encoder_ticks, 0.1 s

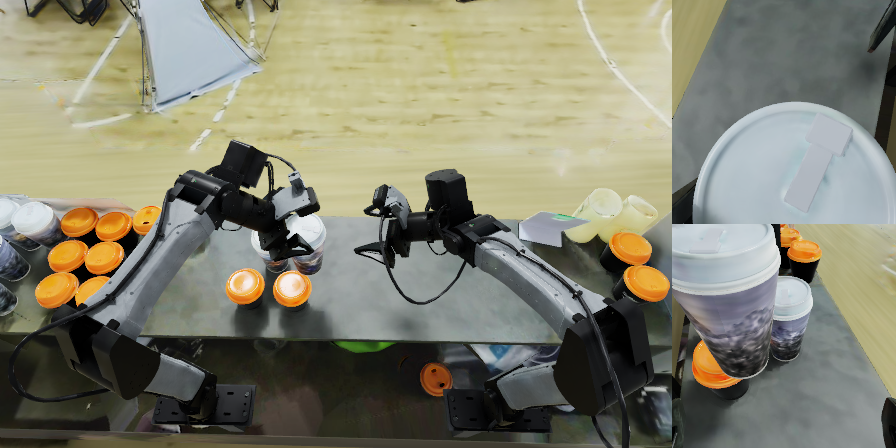R joints 26 82 62 -16 -47 -27, 296 -31 235, 18 90 -41, 98 -20 -2, 98. L joints -24 84 87 -65 30 41, 276 97 259, 17 -62 -76, -95 -30 3, 86. Camera -134 10 890, 56 3 -83, 2 -100 -2
2342,2984,2750,1869,1514,1741,98,1780,3005,3040,1310,2393,2513,86

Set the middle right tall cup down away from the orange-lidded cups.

2348,2991,2756,1874,1476,1732,98,1749,3066,3110,1307,2417,2546,86
